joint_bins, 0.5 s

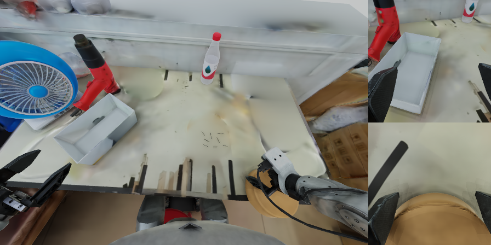R joints 42 -79 -6 -32 58 27 6, 149 -254 38, 41 20 -89, 46 -89 1, 82. L joints 16 19 75 -38 -19 45 -84, 165 286 184, 90 -36 -25, -37 -93 2, 82. Camera 101 12 473, 47 -5 -88, -3 -100 4

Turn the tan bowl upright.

202 143 30 98 140 141 146 255 128 128 128 128 128 128 128 255
